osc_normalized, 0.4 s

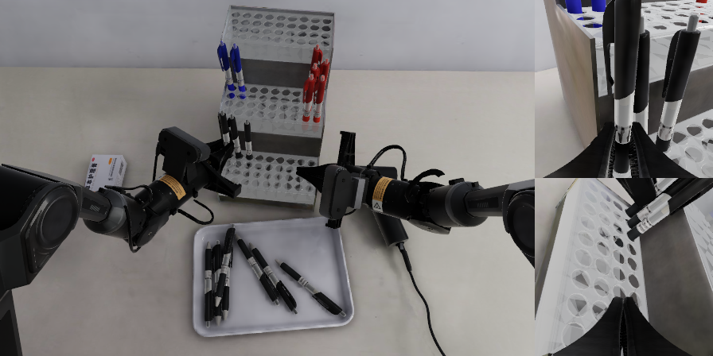R 423 -33 75, 45 81 -38, 74 -11 66, 0. L 457 112 94, 82 -52 -26, -53 -84 0, 10. Camera 12 5 718, 52 4 -85, 4 -100 -2

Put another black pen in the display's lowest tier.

[0.000, 0.001, 0.000, 0.000, 0.000, 0.000, 1.00, -0.005, 0.006, -0.071, 0.000, 0.000, 0.000, 1.00]
